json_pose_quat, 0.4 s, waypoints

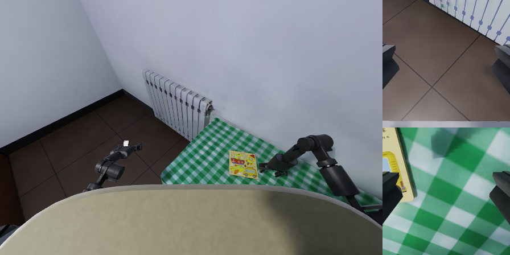R 413 -453 45, 2 0 -100, -30 -95 -1, 74. L 605 414 76, 75 2 -66, 0 -100 -3, 78. Base. Camera 116 4 842, 64 1 -77, 0 -100 -2
{"right": {"position": [0.413, -0.453, 0.045], "rotation": [0.003, -0.988, 0.152, -0.011], "gripper": 0.074}, "left": {"position": [0.605, 0.414, 0.076], "rotation": [0.012, -0.912, 0.008, -0.411], "gripper": 0.078}, "base": [0.000, 0.000, 0.000]}

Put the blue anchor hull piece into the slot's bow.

{"right": {"position": [0.310, -0.567, 0.044], "rotation": [0.001, -0.971, 0.239, -0.009], "gripper": 0.076}, "left": {"rotation": [0.012, -0.912, 0.008, -0.410]}}
